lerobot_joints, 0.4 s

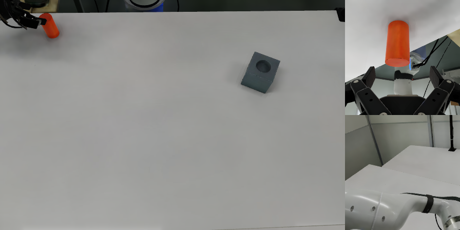R joints -28 28 -23 -92 7 74 -8, 317 -343 99, -47 52 -72, -73 -68 -1, 89. Camera 1044 74 865, -41 4 -91, 2 100 3
{"j1.pos": -28.2, "j2.pos": 27.8, "j3.pos": -23.2, "j4.pos": -91.8, "j5.pos": 7.3, "j6.pos": 74.4, "j7.pos": -7.7, "grip.pos": 100}

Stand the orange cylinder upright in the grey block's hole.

{"j1.pos": -27.3, "j2.pos": 27.9, "j3.pos": -23.0, "j4.pos": -97.1, "j5.pos": 7.6, "j6.pos": 79.1, "j7.pos": -7.5, "grip.pos": 100}
